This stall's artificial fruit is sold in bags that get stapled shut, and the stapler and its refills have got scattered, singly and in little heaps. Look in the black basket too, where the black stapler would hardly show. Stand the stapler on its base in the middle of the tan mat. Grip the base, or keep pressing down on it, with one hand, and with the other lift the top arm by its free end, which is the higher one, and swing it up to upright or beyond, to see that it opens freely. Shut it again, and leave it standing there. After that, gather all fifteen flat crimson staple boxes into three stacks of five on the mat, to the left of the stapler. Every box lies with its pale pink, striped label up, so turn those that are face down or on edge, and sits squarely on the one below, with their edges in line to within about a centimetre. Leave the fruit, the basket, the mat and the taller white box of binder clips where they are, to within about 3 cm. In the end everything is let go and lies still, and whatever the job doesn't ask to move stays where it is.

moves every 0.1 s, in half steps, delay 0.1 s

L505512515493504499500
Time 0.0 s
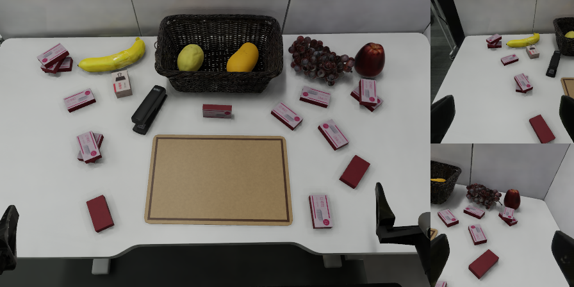C563 R576623298502525597598479504100 L418611282492541591600508506100

L510524531484506499500
L521548561469512499466
L530564581461516500466
L539574595461520502479
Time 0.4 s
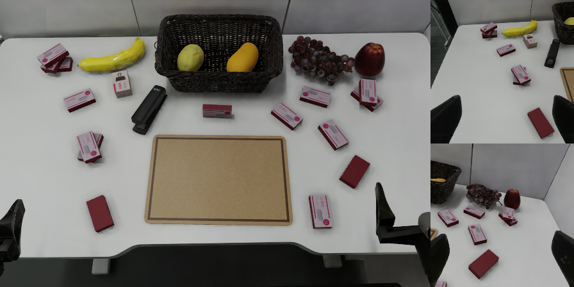C563 R576623298502525597598479504100 L420618289496555583600509499069

L545576598465522505500
L551572602475524507500
L553568603482524508500
L557564606492524506500
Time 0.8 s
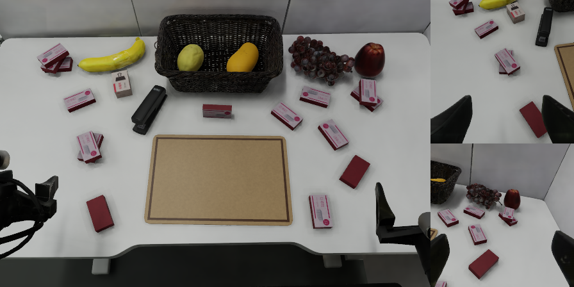C563 R576623298502525597598479504100 L427631304503571571598512484066

L563560610498526505500
L571558613503526501500
L574556616505526498500
L577552621509524491500
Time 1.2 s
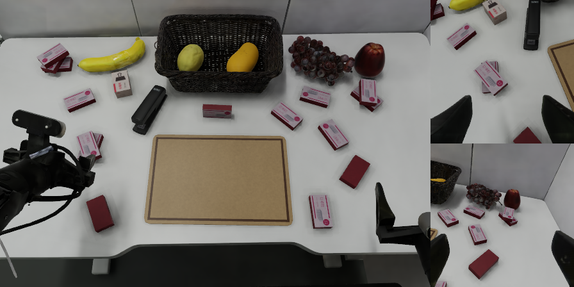C563 R576623298502525597598479504100 L437643321510574567595514471066

L580552622511522486500
L573550618511516482500
L567550613511510480500
L548542590510504482500
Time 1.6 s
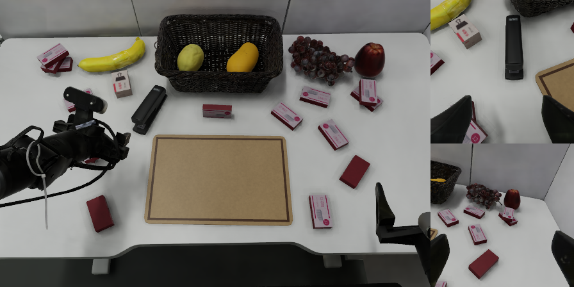C563 R576623298502525597598479504100 L449654339523571566592507461066

L534532570507500486500
L517516543504498489500
L509504524504498494500
L503498512
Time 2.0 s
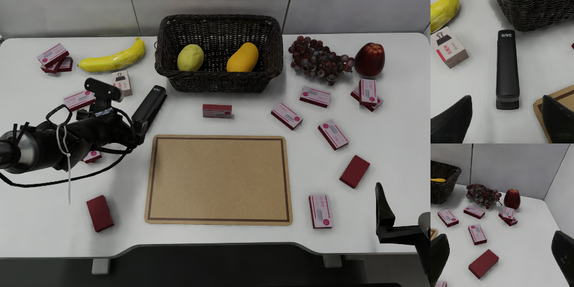C563 R576623298502525597598479504100 L453659346527569568592503461066

L502496510
L501496508
L501498508
L503498507
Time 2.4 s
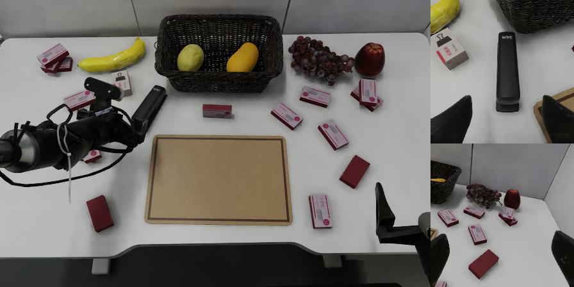C563 R576623298502525597598479504100 L453658347527568568592503461066

L502498505
hold
hold
hold
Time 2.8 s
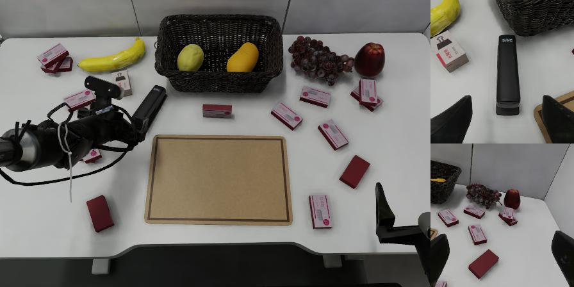C563 R576623298502525597598479504100 L453658348527568569592502461066

hold
L507512510500500500490
L514526520500502500490
L521550541500502500494
L529566555
L530566552
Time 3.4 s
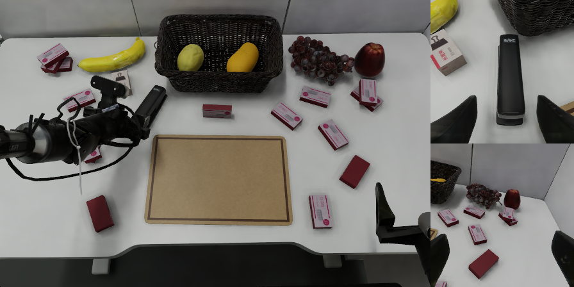C563 R576623298502525597598479504100 L455665353527568568592502461056

L527560545
L520542530
L517532523
L512516512
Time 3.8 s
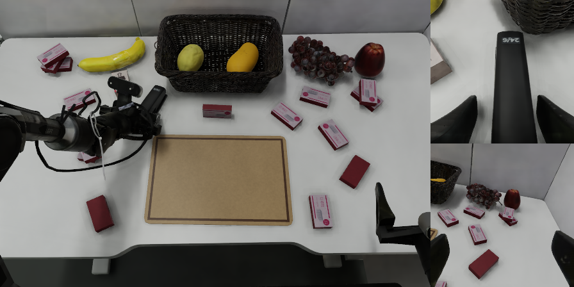C563 R576623298502525597598479504100 L458674360527568568592502461056

L509506505
L506500499501502502462
L506498499500502500462
L507500497500502500476
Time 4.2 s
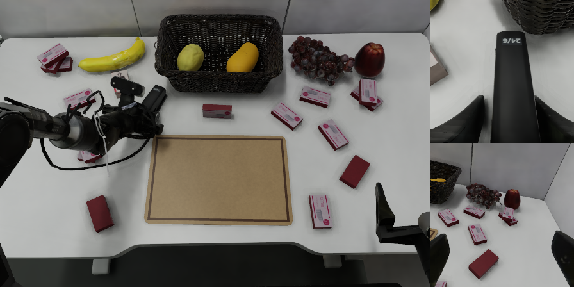C563 R576623298502525597598479504100 L458675361527568568592503461033

L505500498500500500485
L505500498500500500485
L505500498500502500485
hold
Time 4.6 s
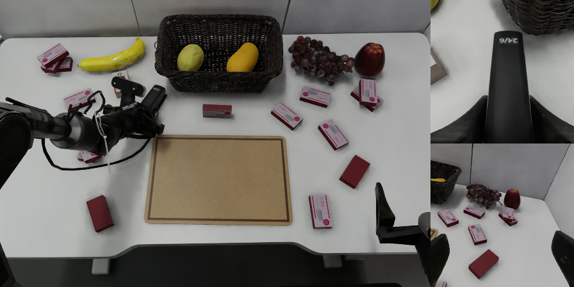C563 R576623298502525597598479504100 L459675361527568569592502461033

hold
L501480497
L501462497498500501490
L501460469490498493490
L499460445484496485490
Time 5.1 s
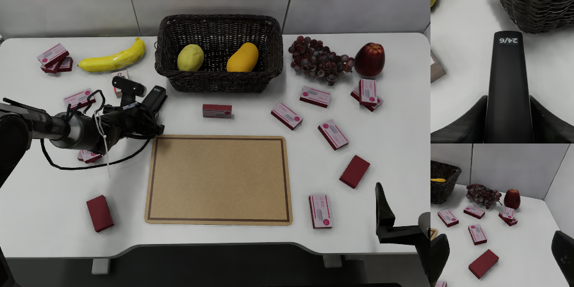C563 R576623298502525597598479504100 L459673359527570566592502461033

L534476421485512482490
L566492408487530482490
L600490411498548486490
L620476417507560486490
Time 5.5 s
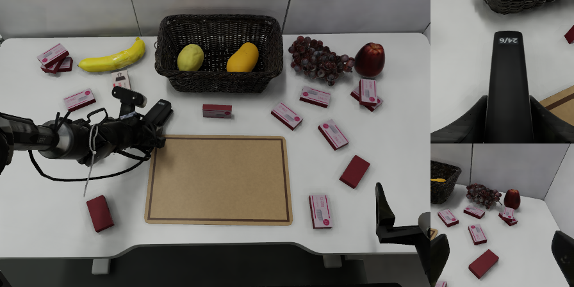C563 R576623298502525597598479504100 L467673344540573555586490450033

L626462421514566487490
L625456421515568489490
L617456414516568493490
L612454408515570495490
